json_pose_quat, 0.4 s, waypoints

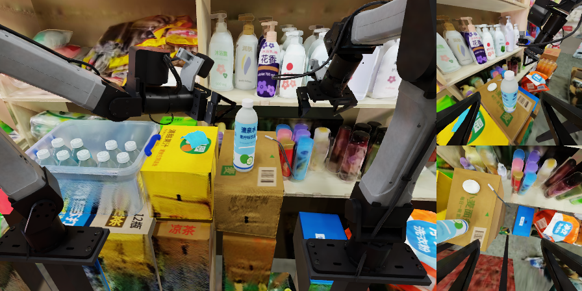R 360 -291 374, 40 7 -91, 18 -98 0, 97. L 265 -16 446, 62 -75 -21, -77 -64 1, 97. Camera -319 -54 683, 84 5 -54, 6 -100 0
{"right": {"position": [0.360, -0.291, 0.374], "rotation": [0.019, -0.974, -0.090, -0.205], "gripper": 0.097}, "left": {"position": [0.265, -0.016, 0.446], "rotation": [0.269, 0.705, -0.328, 0.568], "gripper": 0.097}}

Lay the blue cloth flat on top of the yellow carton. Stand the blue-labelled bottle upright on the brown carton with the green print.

{"right": {"rotation": [0.019, -0.974, -0.090, -0.206], "gripper": 0.098}, "left": {"position": [0.266, -0.016, 0.451], "rotation": [0.271, 0.702, -0.327, 0.572], "gripper": 0.098}}
